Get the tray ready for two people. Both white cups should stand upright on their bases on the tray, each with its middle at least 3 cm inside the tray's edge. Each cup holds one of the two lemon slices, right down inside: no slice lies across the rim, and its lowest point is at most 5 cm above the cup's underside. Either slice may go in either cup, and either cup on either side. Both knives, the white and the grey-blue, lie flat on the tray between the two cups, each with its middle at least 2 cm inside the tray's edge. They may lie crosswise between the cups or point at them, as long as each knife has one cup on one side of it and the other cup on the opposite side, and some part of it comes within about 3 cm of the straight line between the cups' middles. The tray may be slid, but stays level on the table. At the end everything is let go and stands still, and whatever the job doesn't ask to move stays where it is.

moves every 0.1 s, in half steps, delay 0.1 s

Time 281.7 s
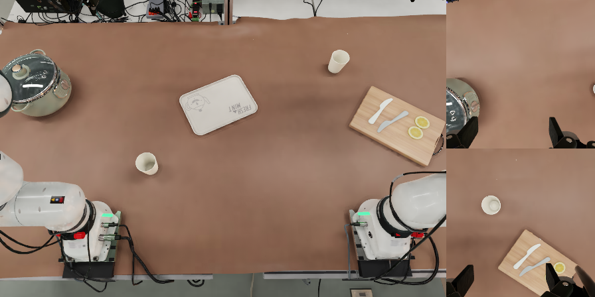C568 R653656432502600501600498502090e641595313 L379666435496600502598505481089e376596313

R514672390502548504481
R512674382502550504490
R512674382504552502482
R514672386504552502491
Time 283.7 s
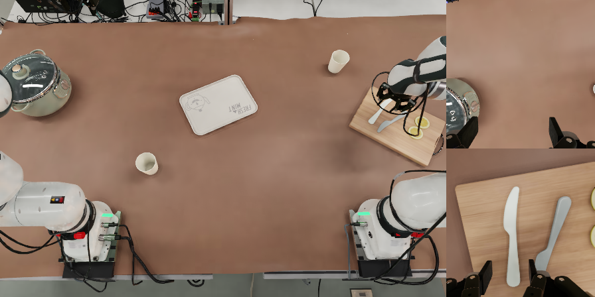C568 R662743392500600499574499433050e643594311 L379666435496600502598505481089e376596313

R498496496
R498496494
R500496494
R500494496
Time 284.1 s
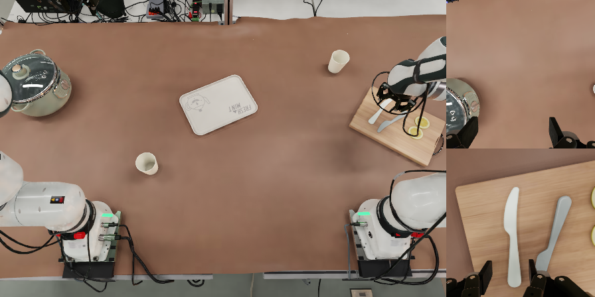C568 R662743392500600500573500432050e643594311 L379666435496600502598505481089e376596313

R500494498
R498494498
hold
hold
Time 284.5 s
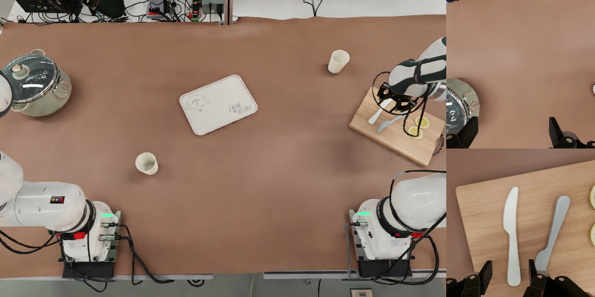C568 R662742391500600500573500432050e643594310 L379666435496600502598505481089e376596313

hold
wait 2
R500516500
R498528500
R498544500498500500494
